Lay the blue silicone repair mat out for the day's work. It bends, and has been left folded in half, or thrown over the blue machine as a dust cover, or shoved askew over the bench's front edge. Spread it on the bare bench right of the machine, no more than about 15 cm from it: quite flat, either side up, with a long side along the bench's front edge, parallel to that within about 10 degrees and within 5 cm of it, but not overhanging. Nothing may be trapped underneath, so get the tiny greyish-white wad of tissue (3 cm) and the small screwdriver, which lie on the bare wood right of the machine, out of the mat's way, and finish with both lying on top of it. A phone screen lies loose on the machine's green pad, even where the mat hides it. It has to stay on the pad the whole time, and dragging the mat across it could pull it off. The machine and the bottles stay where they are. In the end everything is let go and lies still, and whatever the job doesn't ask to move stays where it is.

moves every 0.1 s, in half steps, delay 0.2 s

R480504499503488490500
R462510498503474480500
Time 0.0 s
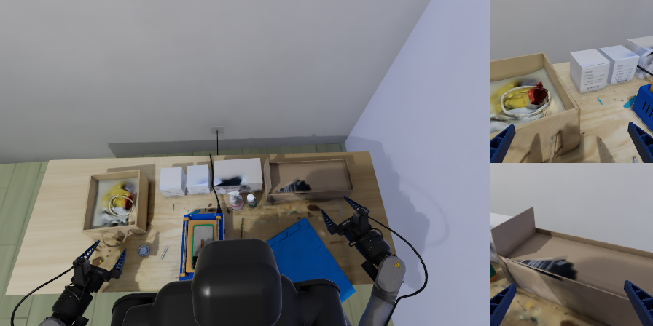C563 R583751328455527585588500547101e579734213 L381752291527526593596497472101e417735193

R454512500503468476500
R456512500505470476500
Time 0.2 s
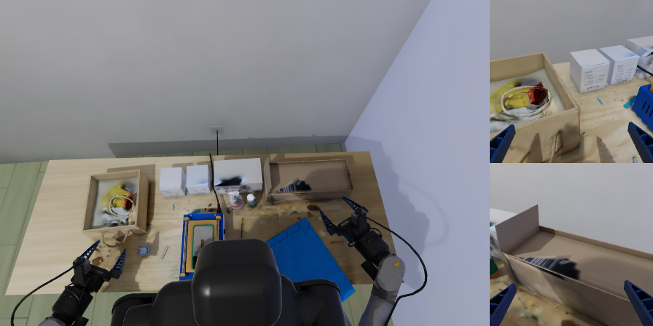C563 R580752328451529583585495552101e579734214 L381752291527526593596497472101e417735193

R454512500505470478500
R454512500503470478500
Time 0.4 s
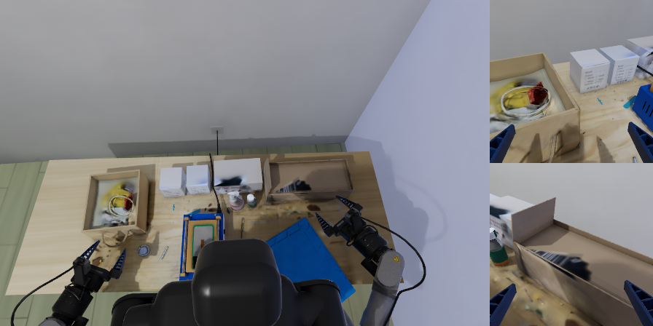C563 R576753328445532577578487561101e582733216 L381752291527526593596497472101e417735193

R454512500505468476500
R452510499505468476500
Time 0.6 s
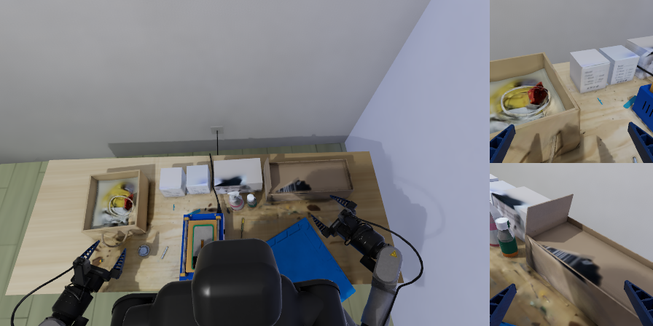C563 R571755327440535572570480569101e583733218 L381752291527526593596497472101e417735193

R452510499505470476500e535478522
R452510499505468476500e537474522
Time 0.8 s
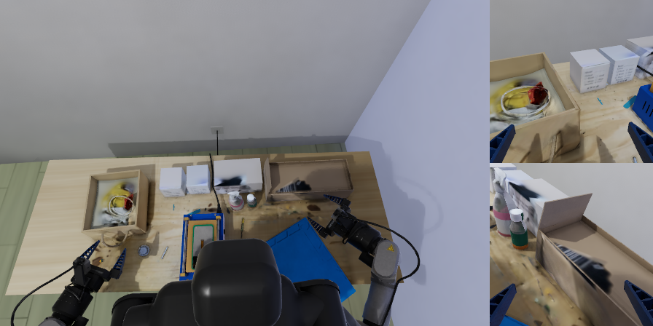C563 R566756327435539565560473576101e586732221 L381752291527526593596497472101e417735193

R452514495503468476500
R454512498503468474500
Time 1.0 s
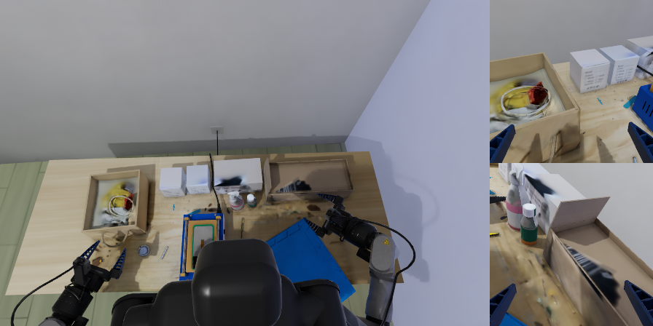C563 R562757327432544559549467581101e589730223 L381752291527526593596497472101e417735193

R452510499505468476500
R452510499507468476500
